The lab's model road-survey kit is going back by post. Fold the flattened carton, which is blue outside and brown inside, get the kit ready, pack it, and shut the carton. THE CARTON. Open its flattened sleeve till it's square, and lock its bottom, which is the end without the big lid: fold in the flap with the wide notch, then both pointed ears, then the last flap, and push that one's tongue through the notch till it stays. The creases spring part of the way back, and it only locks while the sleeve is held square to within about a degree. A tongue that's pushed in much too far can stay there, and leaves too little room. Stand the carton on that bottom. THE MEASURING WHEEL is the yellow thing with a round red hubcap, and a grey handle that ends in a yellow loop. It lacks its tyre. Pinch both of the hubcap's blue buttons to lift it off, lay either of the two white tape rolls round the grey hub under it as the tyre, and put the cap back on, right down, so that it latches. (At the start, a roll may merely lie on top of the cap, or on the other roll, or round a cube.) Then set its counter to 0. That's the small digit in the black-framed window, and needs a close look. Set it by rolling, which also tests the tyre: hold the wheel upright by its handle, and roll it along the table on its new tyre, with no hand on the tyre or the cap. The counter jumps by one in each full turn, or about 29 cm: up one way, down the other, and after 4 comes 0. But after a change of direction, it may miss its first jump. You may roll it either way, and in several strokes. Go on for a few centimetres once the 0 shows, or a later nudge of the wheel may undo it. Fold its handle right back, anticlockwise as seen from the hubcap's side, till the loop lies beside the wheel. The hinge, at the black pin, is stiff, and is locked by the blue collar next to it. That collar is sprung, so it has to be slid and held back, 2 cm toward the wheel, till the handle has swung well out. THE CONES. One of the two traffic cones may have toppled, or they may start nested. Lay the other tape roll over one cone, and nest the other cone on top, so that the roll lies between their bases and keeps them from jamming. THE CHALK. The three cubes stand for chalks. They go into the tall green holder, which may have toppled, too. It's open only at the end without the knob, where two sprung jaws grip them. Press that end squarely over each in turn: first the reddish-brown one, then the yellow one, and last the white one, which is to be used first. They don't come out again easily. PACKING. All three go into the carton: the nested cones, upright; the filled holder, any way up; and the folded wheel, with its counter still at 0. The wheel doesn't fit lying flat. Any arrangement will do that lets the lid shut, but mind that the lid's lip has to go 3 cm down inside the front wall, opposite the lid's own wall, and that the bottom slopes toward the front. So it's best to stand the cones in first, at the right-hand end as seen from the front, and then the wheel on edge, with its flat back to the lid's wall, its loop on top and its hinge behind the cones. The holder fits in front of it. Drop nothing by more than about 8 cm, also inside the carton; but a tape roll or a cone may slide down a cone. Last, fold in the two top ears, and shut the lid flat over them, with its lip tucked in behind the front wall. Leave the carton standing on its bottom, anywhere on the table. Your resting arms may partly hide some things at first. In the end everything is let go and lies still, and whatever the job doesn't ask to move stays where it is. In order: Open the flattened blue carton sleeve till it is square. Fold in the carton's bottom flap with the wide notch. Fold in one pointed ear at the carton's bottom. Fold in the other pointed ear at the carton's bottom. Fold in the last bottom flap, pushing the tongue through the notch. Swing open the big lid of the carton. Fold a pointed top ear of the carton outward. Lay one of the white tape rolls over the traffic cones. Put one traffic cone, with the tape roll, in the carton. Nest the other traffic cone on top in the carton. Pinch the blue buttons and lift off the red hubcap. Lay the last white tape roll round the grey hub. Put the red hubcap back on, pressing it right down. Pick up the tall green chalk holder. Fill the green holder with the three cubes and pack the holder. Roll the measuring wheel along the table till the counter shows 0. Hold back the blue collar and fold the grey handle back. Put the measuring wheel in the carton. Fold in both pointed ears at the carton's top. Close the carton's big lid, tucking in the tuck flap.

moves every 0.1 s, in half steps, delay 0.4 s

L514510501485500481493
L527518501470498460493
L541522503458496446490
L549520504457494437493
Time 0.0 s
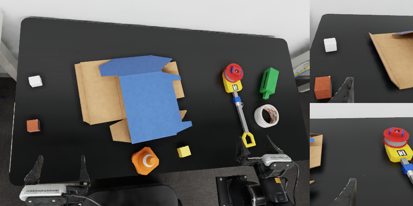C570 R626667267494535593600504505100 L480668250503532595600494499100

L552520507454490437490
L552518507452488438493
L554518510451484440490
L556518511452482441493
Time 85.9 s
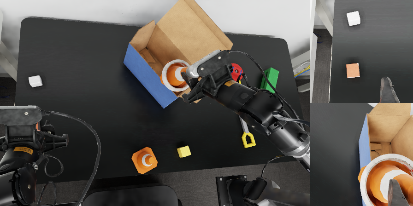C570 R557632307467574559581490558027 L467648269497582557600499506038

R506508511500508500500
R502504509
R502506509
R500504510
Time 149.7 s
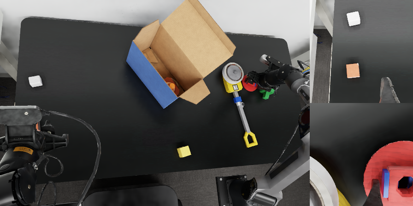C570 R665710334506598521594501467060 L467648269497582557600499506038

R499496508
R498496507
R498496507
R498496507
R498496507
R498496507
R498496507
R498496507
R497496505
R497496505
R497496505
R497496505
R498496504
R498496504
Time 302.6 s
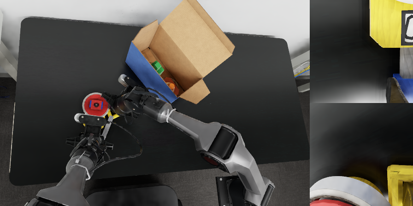C570 R514710297474596511586528457000 L497710267502597525599500489027

R521418457499480508507 L504496507503496497490
R505410481505462516512 L504462507503496497490
R497400503512450524507 L504430507
R511398532522444521515 L516414523511490488490
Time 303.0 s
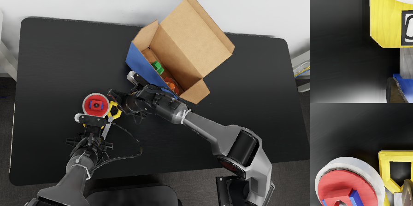C570 R520696295472595513585531457002 L496711266502597524599501488027

R526400551530444517510 L530414540519484482490
R534398557537446514515 L551430562532472469490
R534394555540444514510 L565442576538462461490
R533388543544444516507 L578444586542456450490
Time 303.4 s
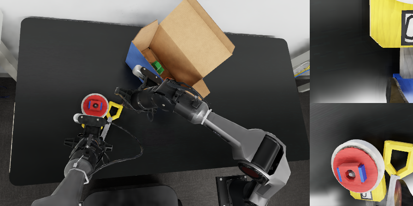C570 R522679297458590512588544480019 L496704265501597523599501488027

R529386536547444516500 L586438590543456442490
R535386533550446514500 L588432586542462437490
R539386535554448510500 L587428578539464434490
R524422517536464506500 L587424568534466431490
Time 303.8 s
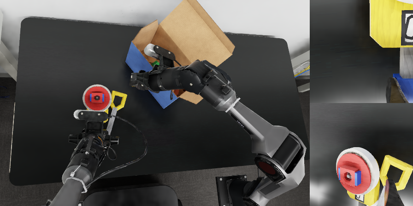C570 R528664309448584517586551510034 L502698271509594534600490501027

R506458498518478503500 L587422558529468428490
R492486484504488502500 L589418546522476425490
R485496479497492500500 L589414539522480425490
R484496477496492501500 L587408530518484424490
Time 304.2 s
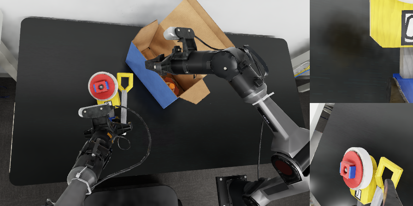C570 R537645319436573526573547550036 L516690284526578557588456519027

R484496477496494501500 L584404524518488424490
R484498480497494503500 L558424517513492443490
R484496480497494503500 L536448512510498468490
R484498480497494503500 L518466509509500485490
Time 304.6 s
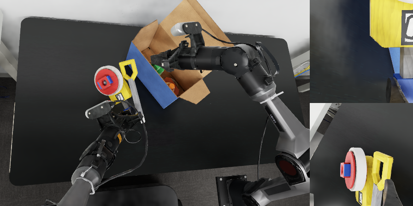C570 R538644319436572526572546552036 L528681289543560568563426525027

R485498481497494503500 L512474508509502492490
R485498481497494503500 L512472508509502492490
R485498481497494503500 L510472510509502492490
R485498481497494500500 L510472510509502492490
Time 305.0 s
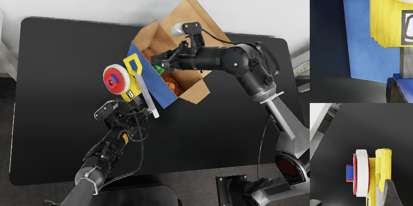C570 R538644319436572526572546552036 L534675290551549571545415527027

R485498481 L510472510509502492490
R485498481 L510470510511502494490
R485500481 L510470510511502494490
R486500483 L510470510511502494490
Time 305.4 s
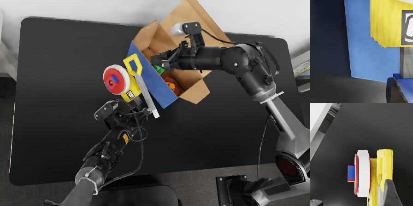C570 R537643319435572525571546553036 L534675290551549571545415527027

R486500483 L510472510511502494490
R486500483 L510470510511502494490
R485502481 L510470510511502494490
R485502481 L510472510511502494490
R489502486 L510472510511502494490
R490502488 L510470510511502494490
R491502489 L510470510511502494490
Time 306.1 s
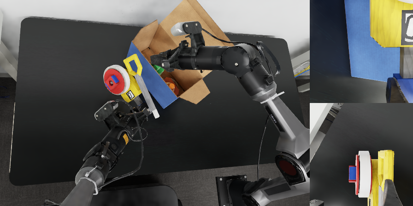C570 R537643319435572525571546553036 L534675290551549571545415527027

R490502488 L510470510511502494490
R473520489490496503500 L510472510511502494490
R456534490484496503500 L510472510511502494490
R448544491480494504500 L509472508511502494490
R453540487480494504500 L509474508509502495490
R460534486484496503500 L508476509509502495490
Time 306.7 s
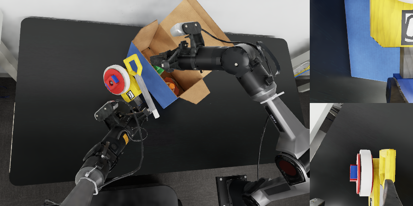C570 R537643318435572525571546553036 L534675290551549571545415527027

R464526488491496502500 L506476508509502495490
R467522491494498502500 L506476508509502495490
R471520493 L506476508509502495490
R472516494 L506476508509502495490
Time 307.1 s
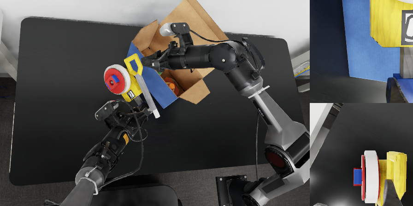C570 R531649319434573519570550551036 L535675290551548571544414526027

R473514496 L506476508509502495490
R472512497 L506476508509500495490
R472512497 L506478508509500495490
R475508495 L506478508507502496490
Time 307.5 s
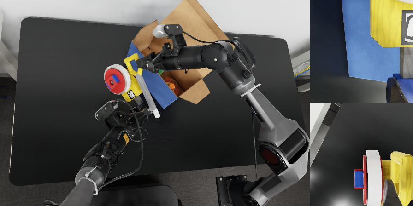C570 R529652319434574516570551550036 L535674290551548571544414526027

R481506492 L506478508507502496490
R484502493 L506478508506502495490
R485502494 L505478509506500495490
R486502493 L505478509506500495490
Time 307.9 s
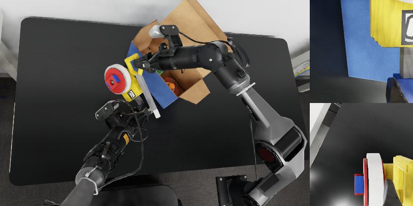C570 R527654319434573516570551550036 L535674290552548571544414526027

R486502493 L503478510507500496490
R486502493 L503478510507500496490
R486502493 L503478510507500496490
R486502493 L505478509507500496490
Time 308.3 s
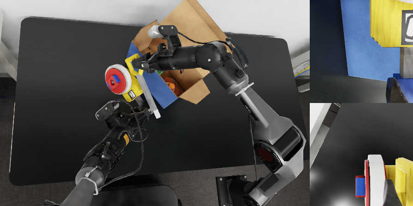C570 R526654319434573516570552550036 L535674290552548571544414526027

R488502495 L505478509507500496490
R491502495 L504480507507500496490
R496500498 L504480507506500495490
L504478507506500495490
L505478509506500495490
L504480507506500495490
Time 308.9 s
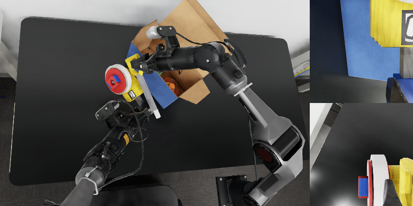C570 R525655318433573516569552550036 L535674290552548571545414525027

R501502502 L502480509506500495490
R504504505 L503478510506500495490
R504504505500500500464 L505480509506500495490
R504504505500498500464 L505478509506500495490
R502500499500498500478 L504480507506500495490
R496496493500498500487 L505482506506500495490
R496496493498500501488 L505482506505500496490
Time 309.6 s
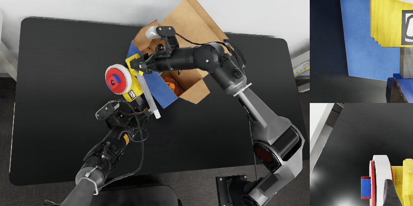C570 R525655319433573516569553549029 L535674290552548571544414525027

R496496493498500501488 L505482506506500495490
R496496493 L505482506506500498520
R496496493 L505482506506500498520
R496496493 L505482506505500496516
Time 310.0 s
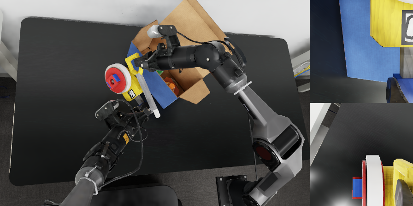C570 R526656320434573516569552551013 L535674290552547571544414525027

R495496494 L505482506505500493500
R495496494 L507480505504500492500
R495496494 L507480505504498492500
R495496494 L505480506504498492500
R495496494 L504486505504498492500
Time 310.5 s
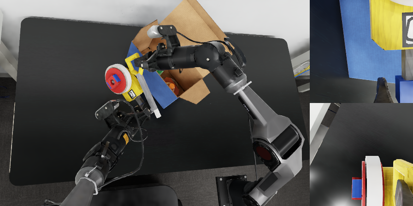C570 R526656320434573516569551551013 L535674290552548571546414524045

R495496494 L504492502504498492500
R495496494 L503494500505500493500
R496496495 L504494502505500493500
R497496497 L505492503503500495500
R499496498 L505492503503498495500
R499496498 L505492503
R499496498 L505492503
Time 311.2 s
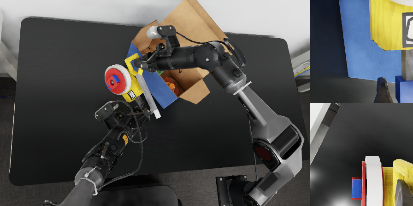C570 R526656320434573516569551551013 L535674290552546572545414523045

R499496498 L505492503501500494500
R499496498 L505494503501500494500
R499496498 L505492503501498494500
R499496498 L505492503501498494500
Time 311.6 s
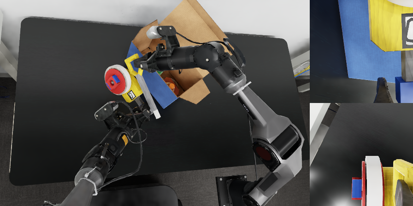C570 R526656320434573516569552550013 L534674290552546572545414523045

R499496498 L505494503
R499496498 L505492503
R499496498 L505492503
L505492503501500494500
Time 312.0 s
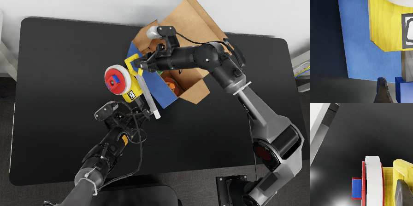C570 R526656320434573516569552550013 L534674290552546572545414523045

L492482484
L476470465
L460462455502498499500
R506502508 L453462456503498503500
R511504514 L434468482510496525500
R510504512 L411484505514492545500
R537472532519500495490 L390496520512490562500
R560442551534502491490 L379494526509488568500
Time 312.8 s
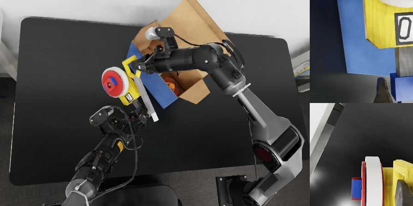C570 R524655317433572514568554549013 L531668284553543573544412519045

R579410559542508491490 L370488524502486566500
R587390558546512493490 L363486519496486565500
R583378551544512497490 L359488507488484561500
R577378543544512500490 L358488497481488559500
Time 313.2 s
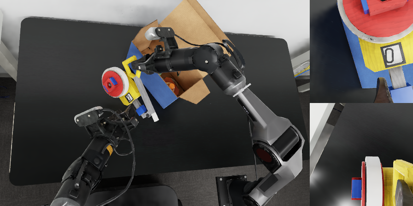C570 R525654318433572516569553550013 L518664286541547578564424512045

R586402554548508489490 L364484477473492553495
R596420564555506478490 L372480460468496547495
R605476577552500460490 L388474436465506542500
R607522583548496445490 L400470419462514542500
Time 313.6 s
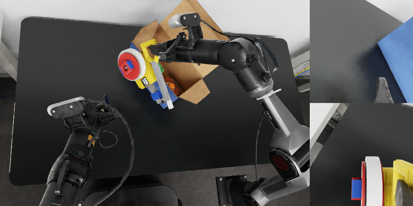C570 R536637324435568533572541556013 L497660290516557581586452517045

R579532562533498455490 L426462400459528536500
R549522540520498471490 L444456388457536530500
R526508525511500486490 L474472418469528515500
R516500520509500492490 L496492451483516504500
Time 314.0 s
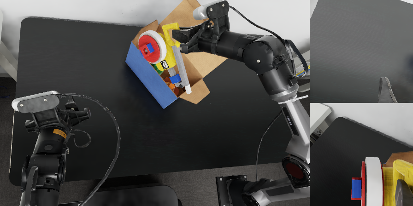C570 R548627332442564550575520562013 L476655284498570572596481521041

R514500520508500494490 L506506479492502496500
R514500520508500494490 L505506491495498494500
R515500519508500494490 L505506491496496493500
R515500519508500494490 L505506491495496494500
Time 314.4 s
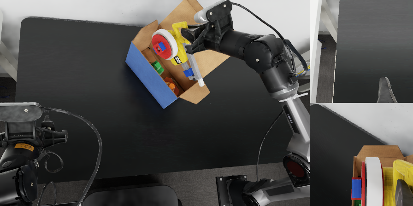C570 R554631335450568554576505565013 L466647270495581558600503505041

R515500519508500494490 L506506492496496493500
R515500519508500494490 L505506493496496493500
R515500519508500494490 L504506492495496494500
R512500518508500494490 L505506493496496493500
R509502514505502496490 L505506493496496493500
R505500509 L505506493496496493500
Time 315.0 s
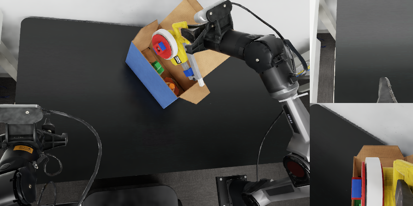C570 R554630335450568554576505565013 L466647270496581558600502504041

R504498505 L505506493496496495500
R504498505 L504506492496496495500
R503498503 L502506493496496495500
R503498503 L502506493496496495500
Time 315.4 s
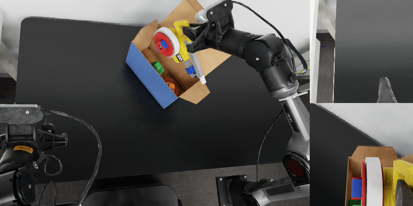C570 R555631337451567555576502565013 L467647270496581558600502504041

R504498505 L502506493496496495500
R504498505 L502506493496496495500
R503498503 L502506493496496495500
R503498503 L502506493496496495500
R503498503 L502506493496496495500
R503498503 L501504494496496495500
R501498504 L502504496
R503498503
hold
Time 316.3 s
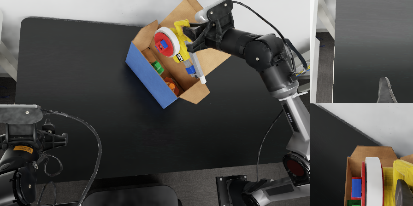C570 R555631337451567556576502565013 L467648270496582558600501505041

hold
hold
R494516515500500497490
R487536529501500494490
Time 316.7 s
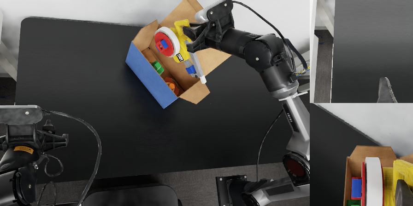C570 R556631337451567556576501565013 L467648269496582557600500505041

R482552538501500492490
R480558539500502490490
R482560535498500491490
R485562533498500494490
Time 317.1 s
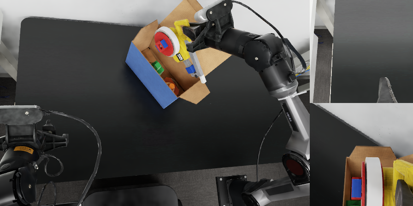C570 R555633339452568556576500565013 L467648269497582556600500506041

R487564529496500495490
R489568527496500495490
R488572520495500494490
R490574516495500494490
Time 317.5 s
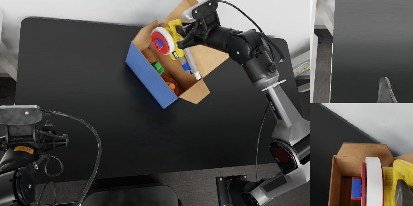C570 R554643345457571555577497564013 L467648269497582556600500506041

R489574509496500493490
R490572503497498490490
R490552498496498493490
R486546493499500493490
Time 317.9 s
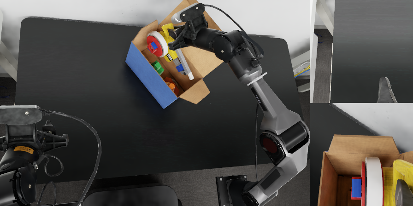C570 R552655349459574553577497564013 L467648269497582556600500506041

R485540491499500493490
R485536491501500494490
R490528490
R492526491499500496490
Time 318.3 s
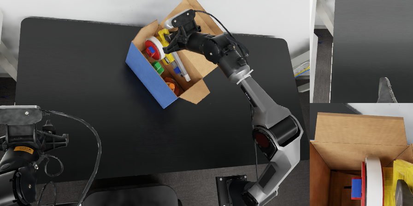C570 R552666351462577552577494564013 L467648269497582556600500506041

R491522492
R492522494501500494490
R492524491
R492524491
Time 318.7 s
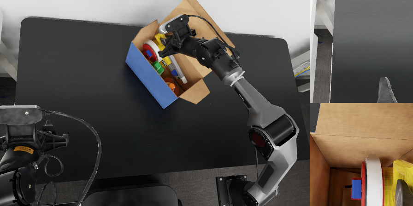C570 R551671350464577553577492564013 L467648269497582556600500506041

R492524491499500496490
R492520491
R494514492
R496508493
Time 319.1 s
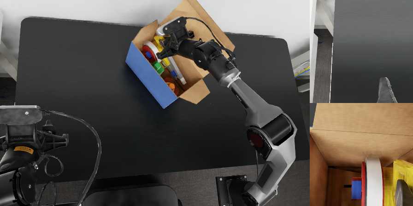C570 R550674350466577554577490563013 L467648269497582556600500506041

R496506493
R496506493
R496506493
R496506493
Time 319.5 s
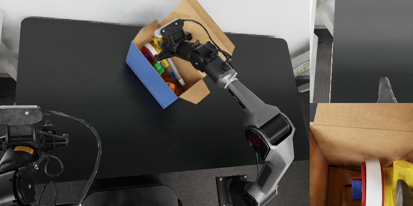C570 R550675350467578554577489563013 L467648269497582556600500506041

R496506493
R498506494
R499506496
R500506497
R500506497
R500506497
R500504497
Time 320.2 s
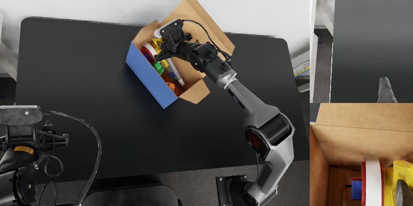C570 R549676349467578554577488563013 L467648269497582556600500506041

R500504497
R500504497
R500504497
R500504497
R500504497
R500504497
R500504497
R500504497
R500504497499500498518
R500502497499500498518
R500502497499500498514
R504504499
R504504499
R506502501
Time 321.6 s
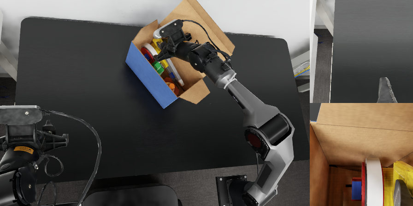C570 R549676349467578554577489563022 L467648269497582556600500506041

R504502499
R509482495
R511462488
R514444483
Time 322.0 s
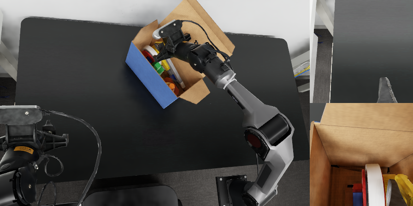C570 R549676349467578554577489563030 L467648269497582556600500506041

R516432482
R516430482
R515430480
R511454486
R507474489
R503492495
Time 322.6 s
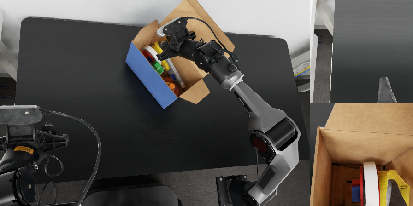C570 R550666347468578554577488563030 L467648269497582556600500506041

R503498495
R502498496
R502498496
R502496496
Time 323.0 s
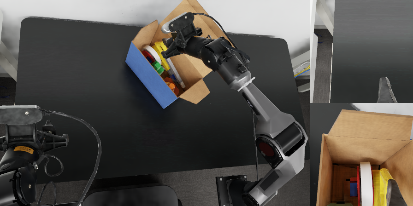C570 R552661346468577555577488562030 L467648269497582556600500506041

R502498496
R502498496
R503496497
R503496497
R502496496
R502498496
R492470491506504521496 L512484540503512497494
R481444487514510543500 L523468579505524496494
R481438474518518560490 L536456610509534495491
R485444466517522569492 L546460620509538495494
R512462451519524567488 L553468619509540495492
R535470445520526566491 L556470619511540494494
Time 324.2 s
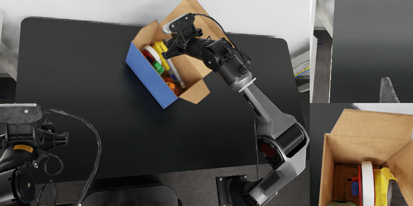C570 R551659344465576556578490562027 L467646272498582558600499505037

R556442452529524561493 L562478620511540494491
R565408465537522555500 L565484617511540494494
R571384473544520547500 L571492615512538495492
R578376475547520542500 L573496611513538494494
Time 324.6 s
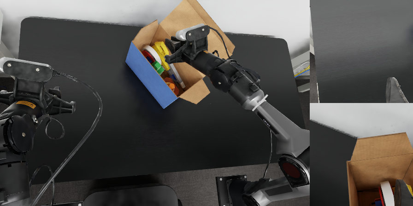C570 R551652337450554568584512552013 L473641291512580559599495485026

R587392465548518533494 L577500610513538494492
R594410457547518526494 L577504610516538495495
R586472448536514509500 L580510608516536495495
R574528442526510494500 L582516603518536493500
